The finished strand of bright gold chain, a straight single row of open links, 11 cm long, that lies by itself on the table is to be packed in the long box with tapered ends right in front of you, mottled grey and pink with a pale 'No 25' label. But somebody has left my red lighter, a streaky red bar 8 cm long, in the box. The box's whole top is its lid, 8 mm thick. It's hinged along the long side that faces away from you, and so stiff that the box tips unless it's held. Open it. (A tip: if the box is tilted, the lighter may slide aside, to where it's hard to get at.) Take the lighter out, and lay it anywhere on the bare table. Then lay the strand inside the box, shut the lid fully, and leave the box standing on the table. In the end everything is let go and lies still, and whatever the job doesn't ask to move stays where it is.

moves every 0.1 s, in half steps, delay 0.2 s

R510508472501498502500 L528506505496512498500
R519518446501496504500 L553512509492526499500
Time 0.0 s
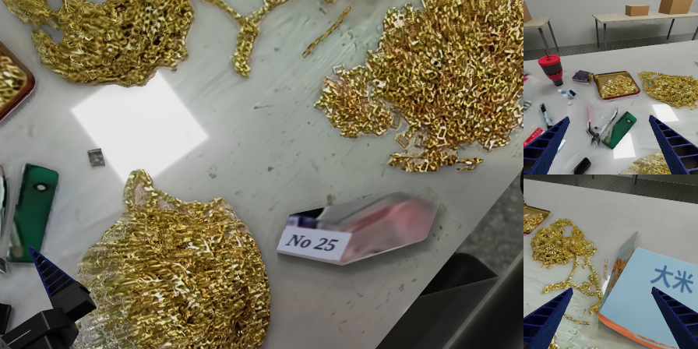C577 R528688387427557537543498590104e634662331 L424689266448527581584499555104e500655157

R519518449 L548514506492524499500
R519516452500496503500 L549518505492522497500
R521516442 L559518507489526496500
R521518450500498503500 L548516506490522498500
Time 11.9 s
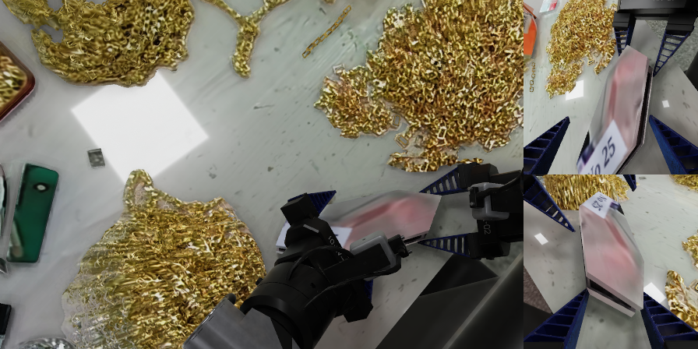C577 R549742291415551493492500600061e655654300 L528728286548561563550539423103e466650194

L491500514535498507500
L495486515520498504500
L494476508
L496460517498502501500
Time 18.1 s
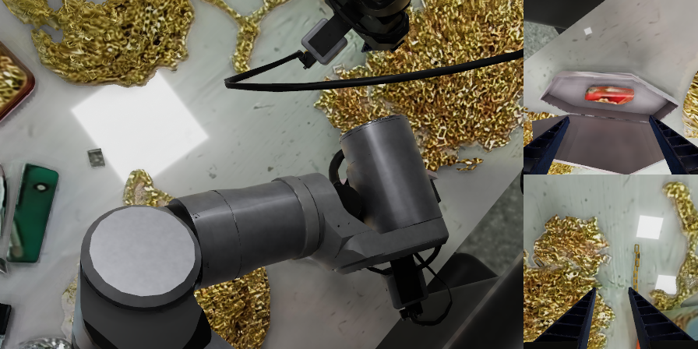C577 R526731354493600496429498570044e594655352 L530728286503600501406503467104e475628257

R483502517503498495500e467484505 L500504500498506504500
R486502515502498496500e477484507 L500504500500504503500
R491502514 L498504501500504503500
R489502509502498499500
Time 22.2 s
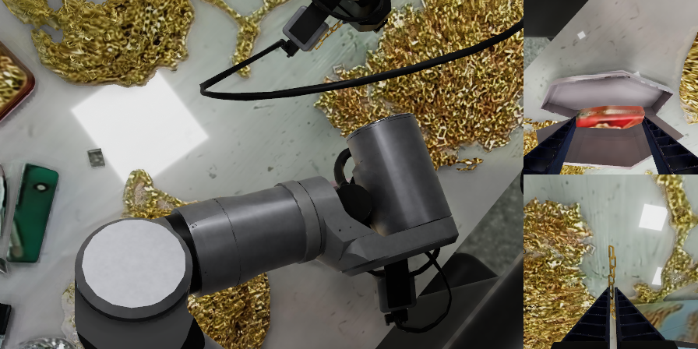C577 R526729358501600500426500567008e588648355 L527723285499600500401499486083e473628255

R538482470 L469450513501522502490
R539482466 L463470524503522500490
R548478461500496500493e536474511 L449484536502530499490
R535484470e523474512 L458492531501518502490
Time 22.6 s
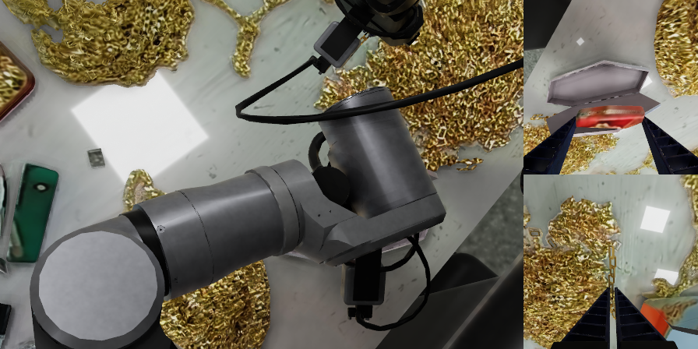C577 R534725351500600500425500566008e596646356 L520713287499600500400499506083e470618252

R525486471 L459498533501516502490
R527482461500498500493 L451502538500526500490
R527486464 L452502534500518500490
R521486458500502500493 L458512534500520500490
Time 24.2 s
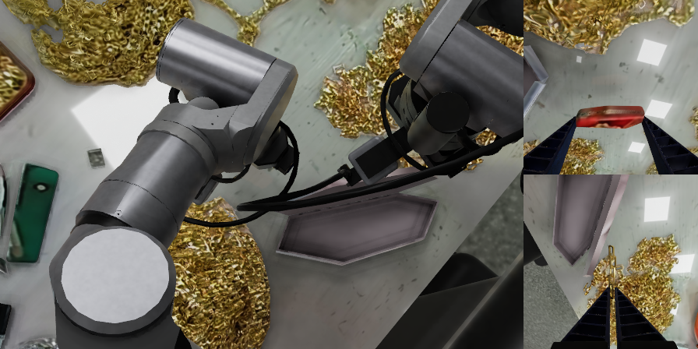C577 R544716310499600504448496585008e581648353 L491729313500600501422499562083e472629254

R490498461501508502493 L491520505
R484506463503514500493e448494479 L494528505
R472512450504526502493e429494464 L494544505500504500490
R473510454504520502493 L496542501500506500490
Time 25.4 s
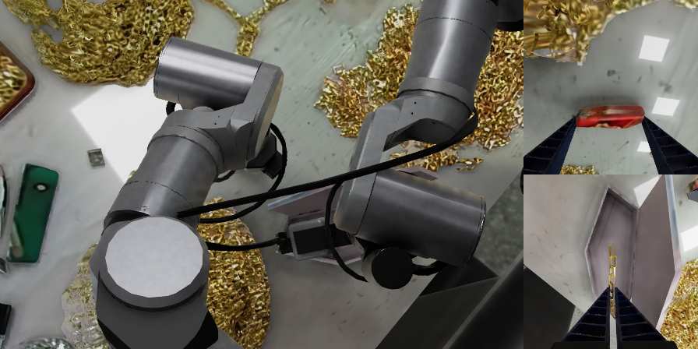C577 R531730286498600508478491597008e554651336 L489742315500600501426499567083e477638257

R495532504 L500504500
R500532500
R502526499
R500520500
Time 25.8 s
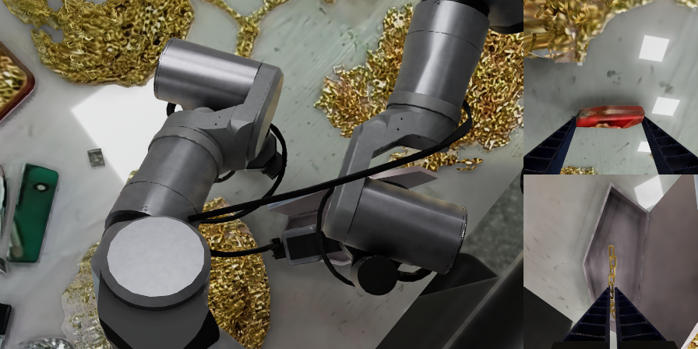C577 R530736286498600508478491597008e553651335 L489742315500600501426499567083e478638257

R500516500 L500502500
R500514500
R500514497
R500514497
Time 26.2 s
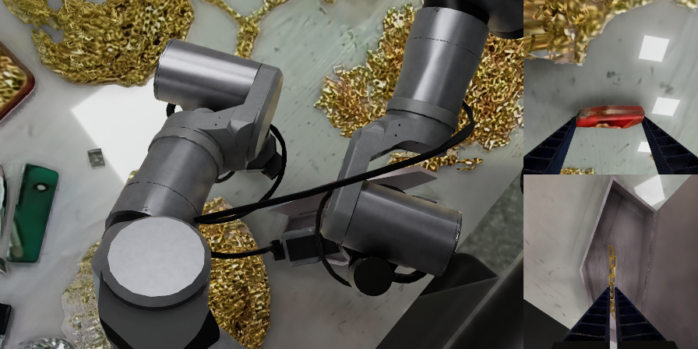C577 R530740286498600508478491597008e553653334 L489742315500600501426499568083e478638257

R502512499
R500508500
R499506498
R499504498498500501515 L500502500500500500518
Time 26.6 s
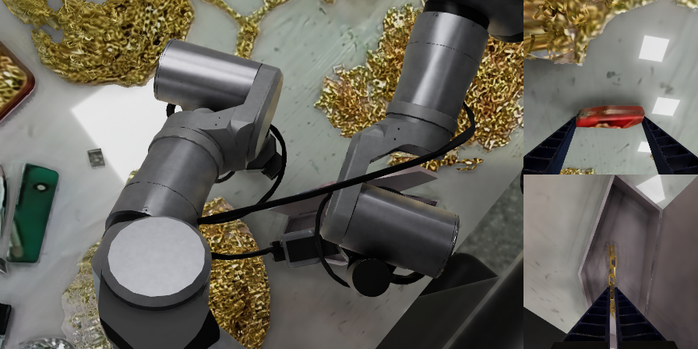C577 R530742286499600508478491597008e553653334 L489742315500600501426499568083e478639257

R502502499500500500515 L500502500500500500518
R502502499500500500511 L500500500500500500515
hold
hold
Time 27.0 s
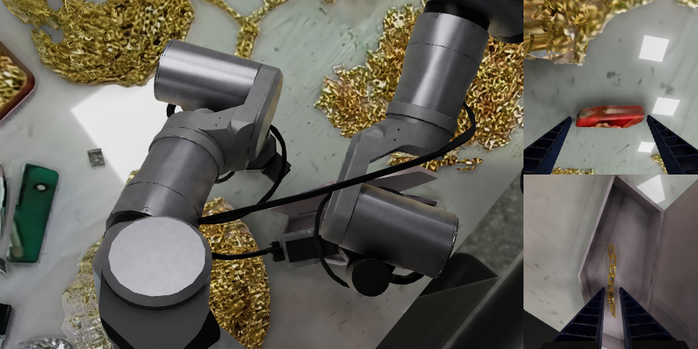C577 R530742286498600508478491597022e554653334 L489743315500600501426499568100e478639257

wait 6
R503470500495490504500 L500486500
R503440500492480509500 L500472500
R497452500495486507500 L498478501
R503474500494482508500 L503478500
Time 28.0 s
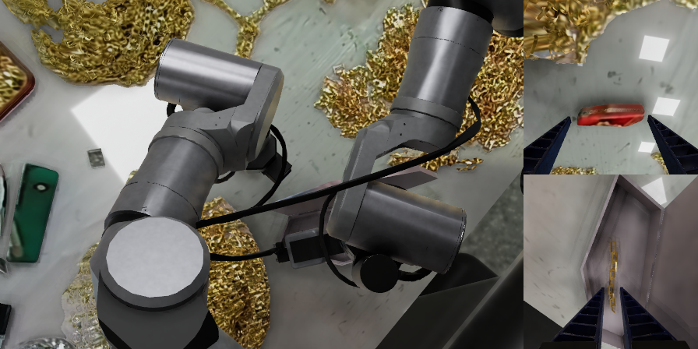C577 R531737286495600505472494596022e555652337 L489740315499600501426499568100e477637256

R510478502489472512500 L504470499
R515480503488468513500 L508466501500504500494
R517482501488468513500 L516470500500508500494
R520484501488468513500 L521474497501512502486
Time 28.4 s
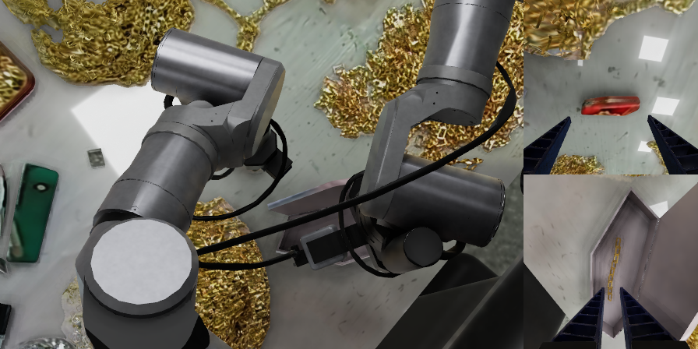C577 R532732285487599496457498590022e560647344 L490735314499600501427499569098e475634256

R520486501486470512500 L524476497503514500489
R523488502486470512500 L527478495503514500484
R522490504488470513500e566482536 L526478496501516502488
R527490503488468513500e567482532 L530480498501516502483
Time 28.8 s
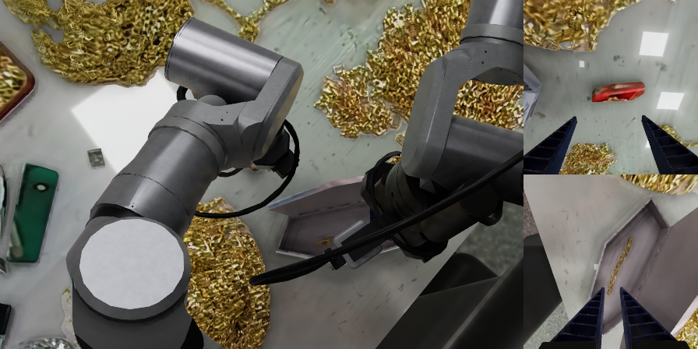C577 R535730286479596483437500578022e570642352 L494730314499600502434498575080e474630256

R525490502486470512500 L530480498503516500489
R534492505486488515505 L530484495503512500486
R539492508486506517505 L526486496501510502491
R556496507485516516510 L526490496501510502487
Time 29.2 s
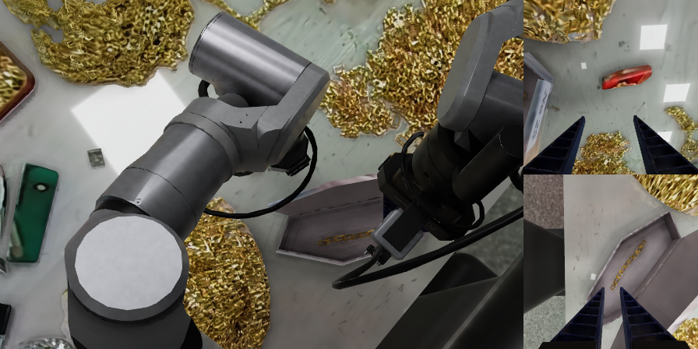C577 R539728287472591470424499565024e587637358 L500727313499600504442496582060e474627256

R558496508483522517507 L523492496501508502491
R563500509482526516510e655484477 L524494495500508500488
R563500512482526516507e646474463 L526494496502508499492
R561502513483526517511 L526494496503508500488
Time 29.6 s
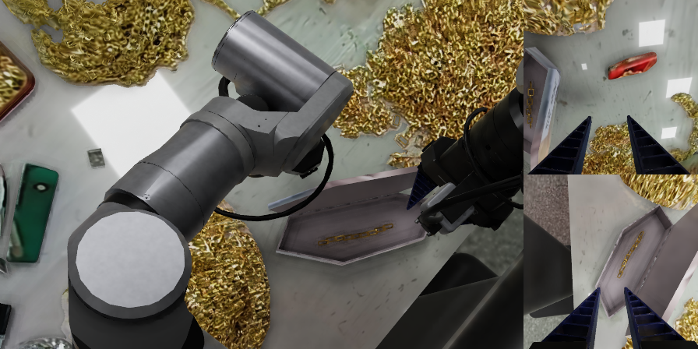C577 R550727289455582465435497576036e613634357 L505725312498600505447495585044e474626257

R558506515485526516507 L526494496501508502491
R550510512485528516511 L527496495500508500487
R540512513488528516508 L527496495500508500491
R529516509492530515513 L526494496501508502488
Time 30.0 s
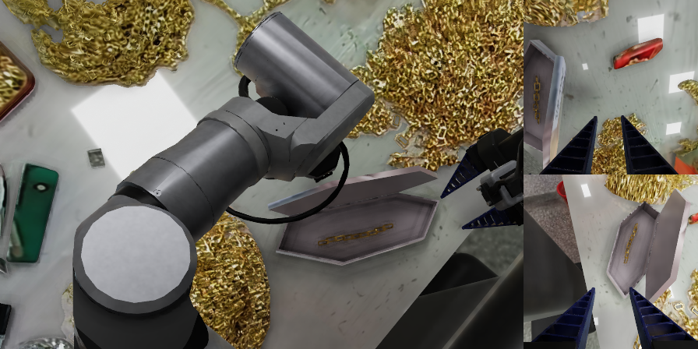C577 R559726291437569465451499587049e639630346 L510724311498600506452494588028e475625258

R520520511495534512509 L526494496501508502492
R510522512496534511514 L524496495500508500489
R506522513499530508510e571530295 L520498496500506500492
R503516516501526507505 L516496497500504500500
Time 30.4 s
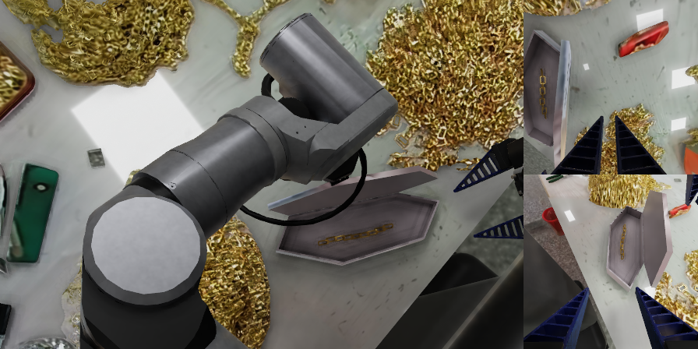C577 R562728290423559475469500595066e656633322 L516723310498600506457493590013e476625259

R501508513500514503500 L509498498
R499508511500512503509 L510498499501504502492
R495508507501514507509 L513498499501504502492
R497512503498518507505 L515498495500504500500
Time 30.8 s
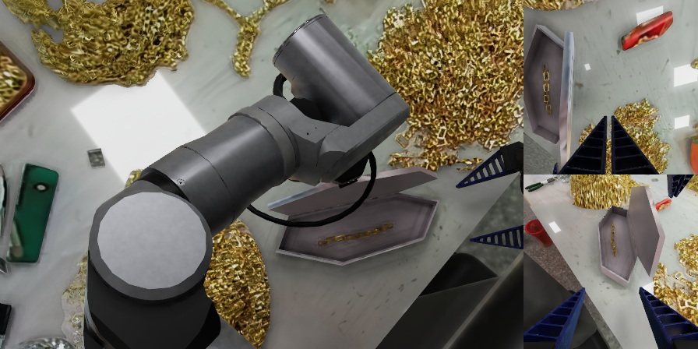C577 R562730292418556484481499598075e663638294 L518723310498600507460493591000e477624260

R497512505498518507500 L512496495
R500508506498512504500 L507498499
R502506506
R500502506
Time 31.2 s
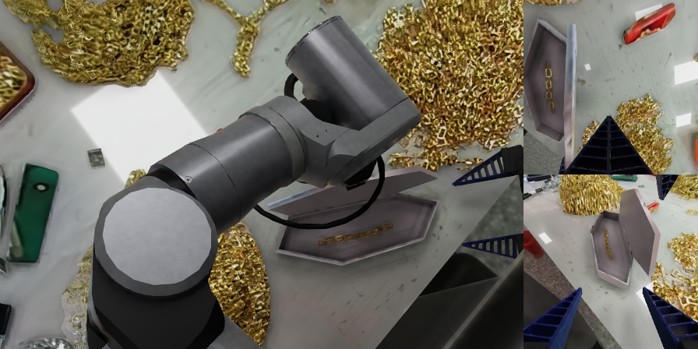C577 R562732291414551492492501600080e661641281 L520722309498600507461493592000e478624261

R500500506
R500500506
R498500504
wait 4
R482518500
R466532500503498500500
R467530499
R473522497
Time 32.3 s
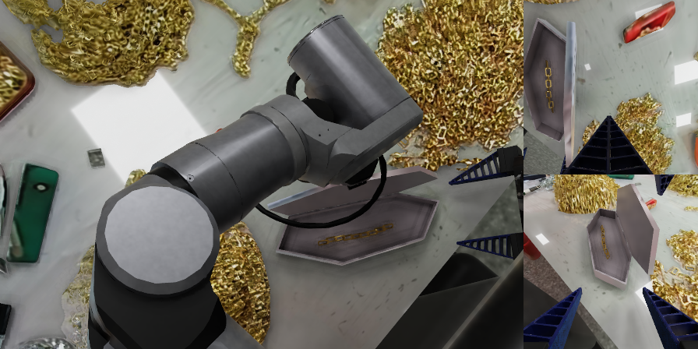C577 R558736292415551493492499600080e659645281 L520722310498600507461493592000e478624261

R476518497
R479514497
R485512497
R489510496
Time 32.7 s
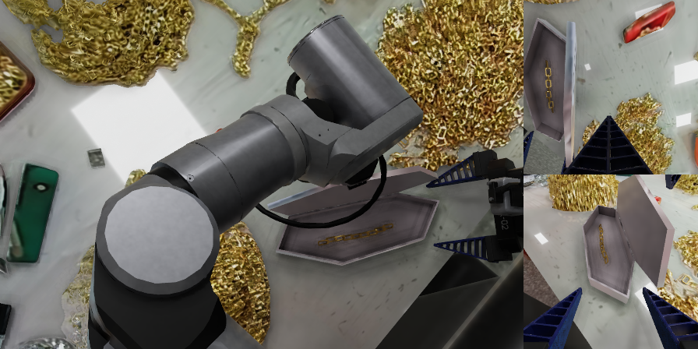C577 R553739292414551493492499600080e657651284 L520722310498600507461493592000e478624261

R492508497
R492508497
R492508499
R493506498
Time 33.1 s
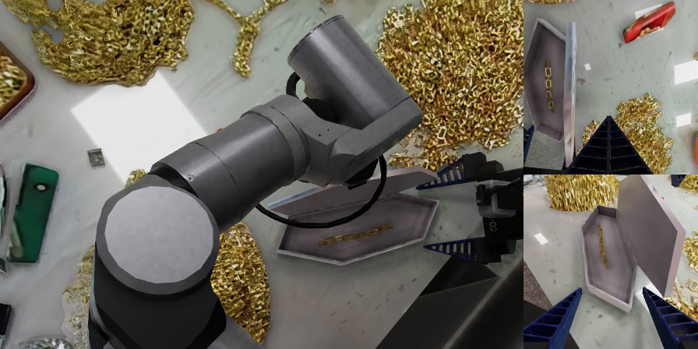C577 R550741291414551493492499600080e656653286 L520722310498600507461493592000e478624261

R496506498
R499504498499500498460
R502504499499500498460
R502500499500500500460
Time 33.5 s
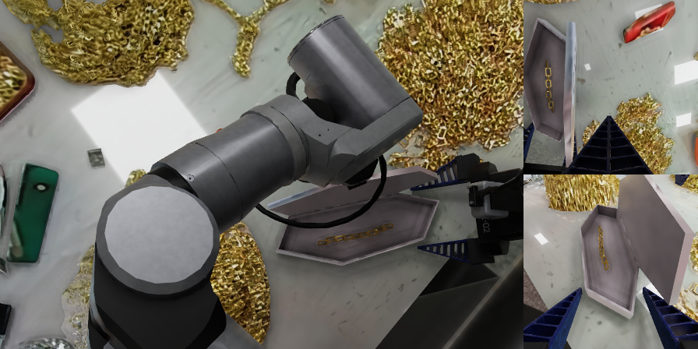C577 R549742291415552493492500600066e655655288 L520722310498600507461493592000e478624261

R502500499500500500460
R502500499500500500460
R500500497500500500460
hold
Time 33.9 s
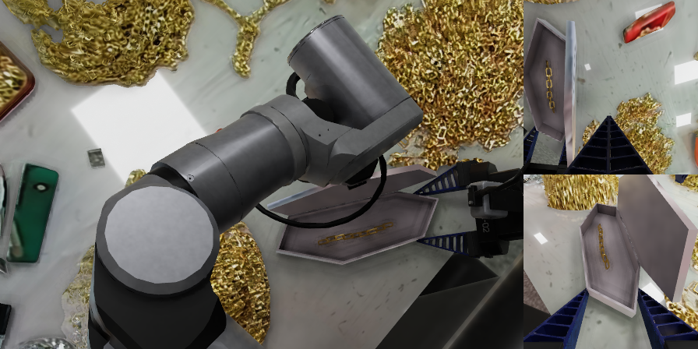C577 R549742291415552493492499600062e655655288 L520722310498600507461493592000e478624261

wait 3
L506500473500502500500
L511500445
L513500436
L514498437
L516502436
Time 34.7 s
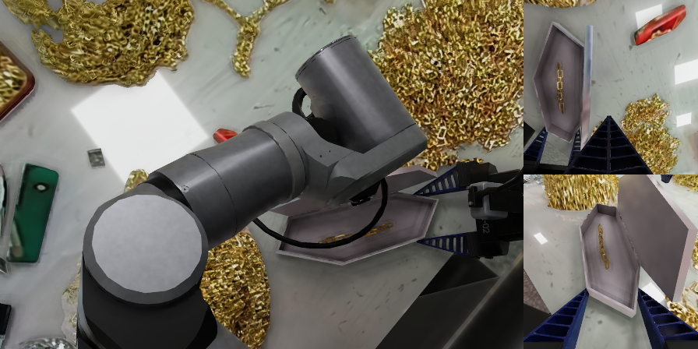C577 R549742291415552493492499600062e655655288 L522722302498600508462492592000e475623258

L516508430
L516522433
L513530439
L509522458
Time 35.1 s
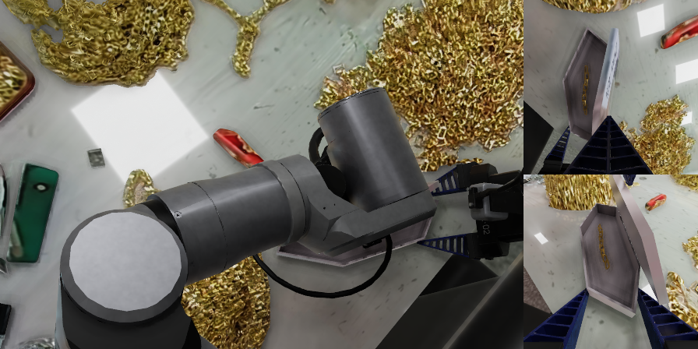C577 R549742291415552493492499600061e655655288 L525723290498600508462491592000e473623255

L507524468e493532485
L505530472e494540484
L508530469
L504526478
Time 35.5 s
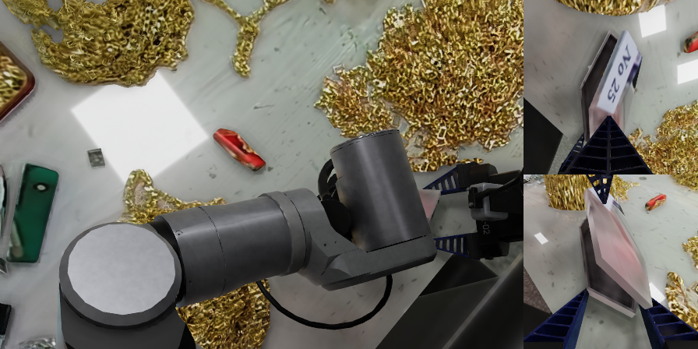C577 R549742291415552493492499600061e655655288 L526728284498600508462492592000e472628253

L504522483
L504520486
L502518490e497532484
L501512492e496530483
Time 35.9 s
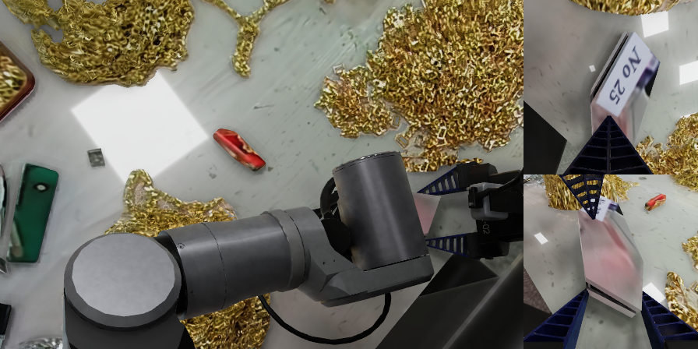C577 R549742291415552493492499600061e655655288 L527733281498600508463492592000e471633252

L502512493
L500514497
L500516494
L502510496
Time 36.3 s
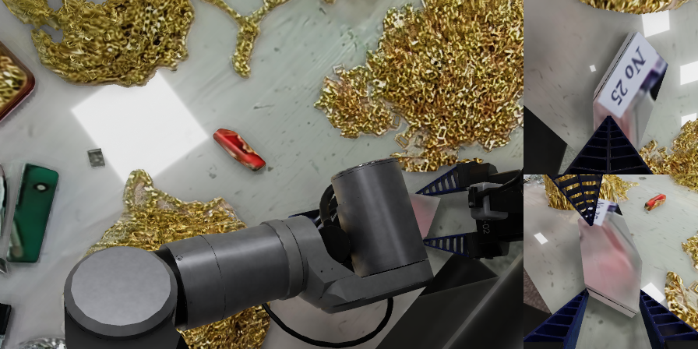C577 R549742291415552493492499600061e655655288 L527735280498600507462492592000e471637250

L502508496e499516490
L500508494e499514490
L500506494
L500506494
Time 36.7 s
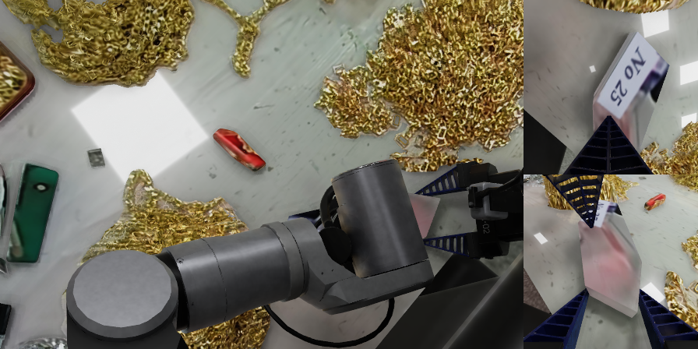C577 R549742291415552493492499600061e655655288 L527735280498600508463492592000e471638250

L500506494
L500506494
L500506494
L500506494
L500506494
L500506494
L500506494
L500506494
L500506494
R500500500498500501521 L500496494
R500500500498500501521 L500486494
R501500502500500500525 L500466497500500500534
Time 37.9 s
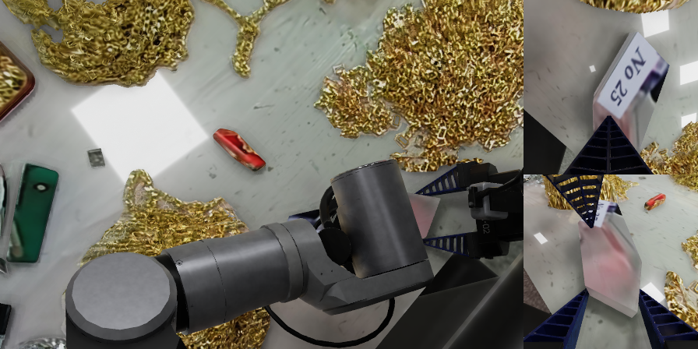C577 R549742291414551493492500600064e655655288 L527735280498600508463492592000e471638249

R503502500502500499511 L498452501500500500534
R518476500500500500511 L494458500502500499540
R535450501498500501507 L490468501502500499533
R544442504 L489472496500500500521
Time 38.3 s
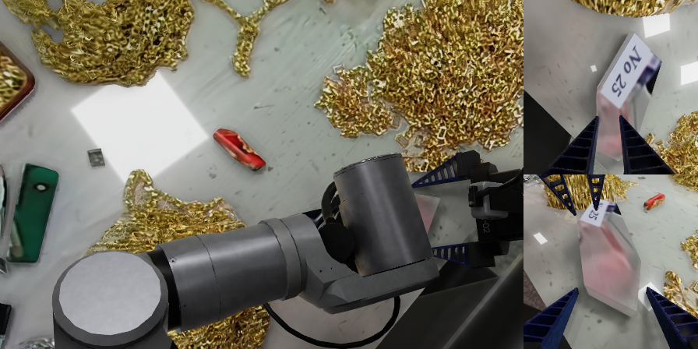C577 R550740291414551493492500600093e656652287 L527728280498600508462492592041e470633249

R530460503e521452500 L492478499500500500508e495468504
R524458503502500499508e520454504 L489482499500500500522e494466502
R524450503502500499508 L483482499500500500521
R524452503 L485482497500500500512
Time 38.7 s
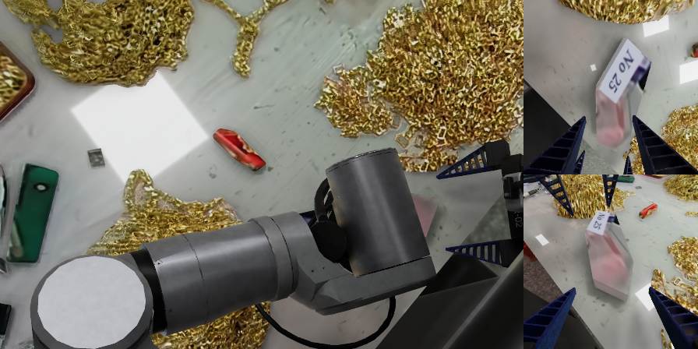C577 R557731292415552493492500600099e661642285 L525723280499600508462492592071e468628248

R520462501 L489484499
R515470503 L492488497
R510480502 L496492498
R504492502 L493490498500500500521
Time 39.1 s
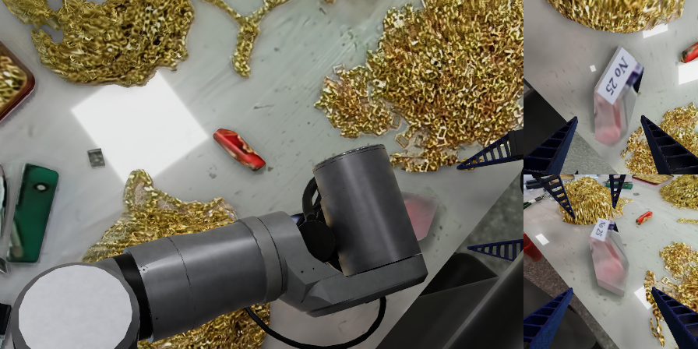C577 R561722292415552494492500600103e664633283 L522720279498600508462492592083e466624247

L489488499500500500521
L489488499500500500511
L492488499e496478495
L493488498e497478497
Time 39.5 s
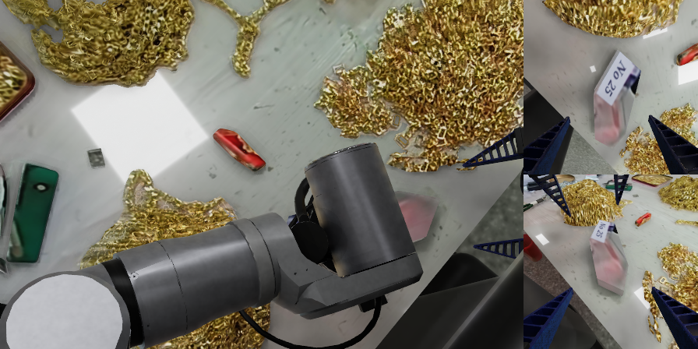C577 R562721292415552494492500600103e664631283 L520718279498600507463492592103e465622245

L490490498
L492492497
L496494498
hold
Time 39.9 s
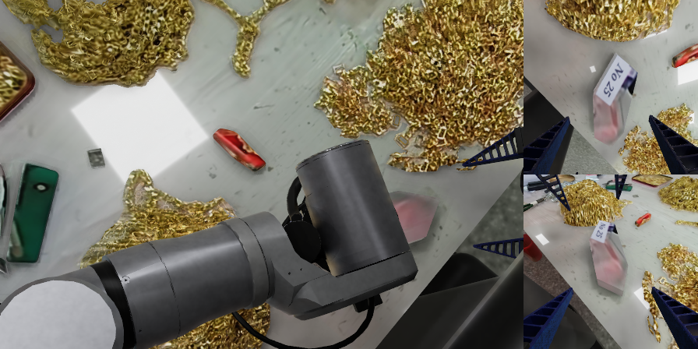C577 R562721292415552494492499600103e664631283 L518716279498600507463492592103e465619244

hold
hold
hold
hold
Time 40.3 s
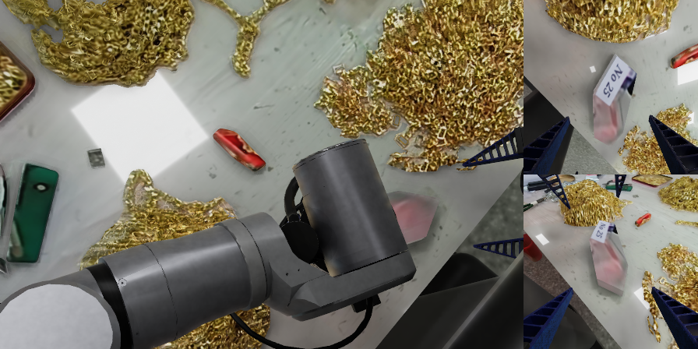C577 R562721292415552494492499600103e664631283 L518715279498600508463492592103e464619244

hold
hold
hold
hold
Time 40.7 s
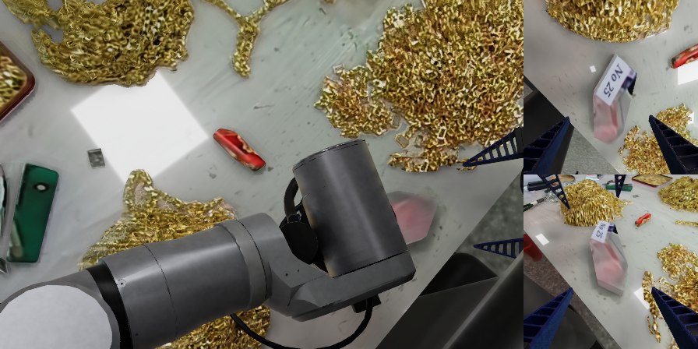C577 R562721292415552494492499600103e664631283 L518715279498600507463492592103e464619244

hold
hold
hold
hold
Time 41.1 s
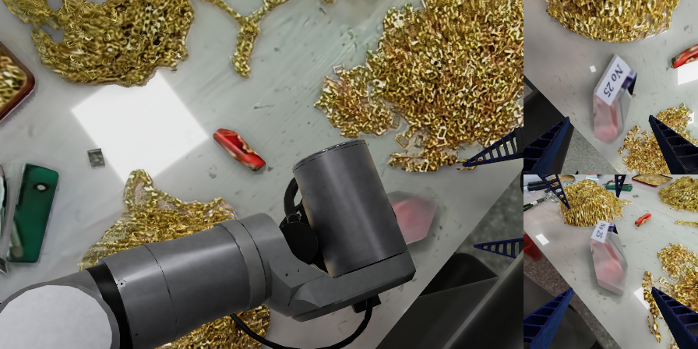C577 R562721292415552494492499600103e664631283 L518715279498600507463492592103e464619244

hold
hold
hold
hold
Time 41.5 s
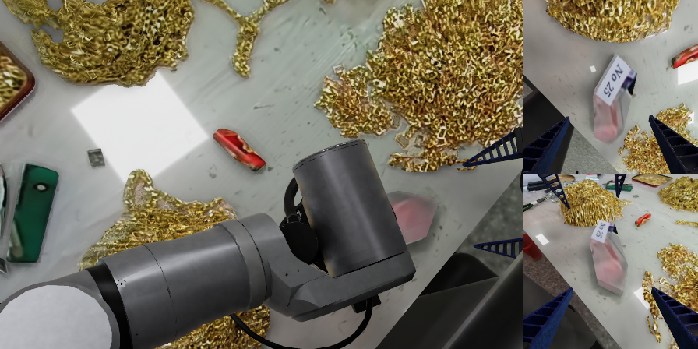C577 R562721292415552494492499600103e664631283 L518715279498600507463492592103e464619244

done
